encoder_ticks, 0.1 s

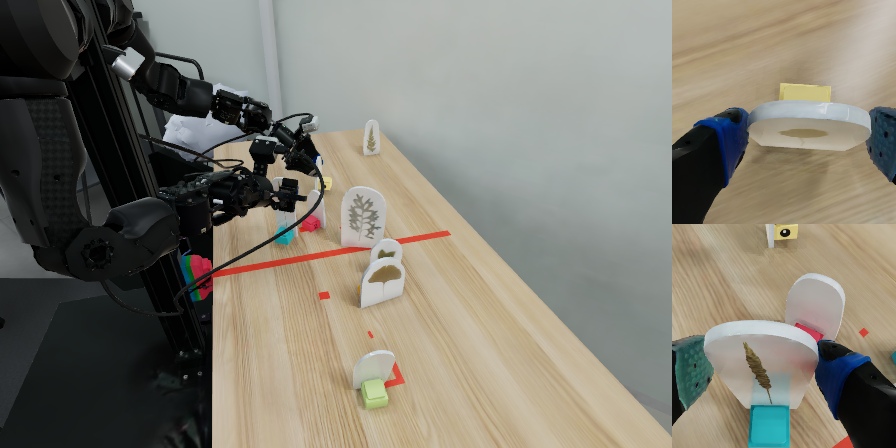R joints 3 20 -45 92 13 12 -17, 261 60 136, 50 73 -47, 83 -56 1, 47. L joints -17 -36 22 53 -31 -25 13, 379 253 72, 69 -27 -67, -36 -93 0, 57. Camera 196 -592 526, 21 78 -59, 96 -27 0
2083,2278,1537,3093,2194,2187,1858,47,1859,1637,2302,2648,1690,1766,2201,57

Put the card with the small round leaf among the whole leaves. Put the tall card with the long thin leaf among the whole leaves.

2079,2286,1543,3106,2200,2186,1852,4,1876,1631,2297,2675,1682,1776,2209,16
